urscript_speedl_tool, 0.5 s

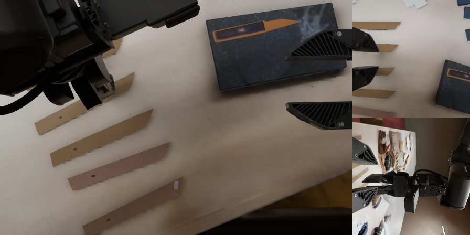R 71 553 52, -100 0 -1, -1 0 100, 39. L -135 668 71, 0 100 1, 42 1 -91, 27. Camera 708, -7 100 3, 100 7 0

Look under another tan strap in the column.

speedl(in_tool([0.000, 0.000, 0.000, 0.00, 0.00, 0.00]), a=5) # right
rq_move(161) # right
speedl(in_tool([-0.050, 0.043, 0.006, 0.01, 0.00, -0.06]), a=5) # left
rq_move(191) # left
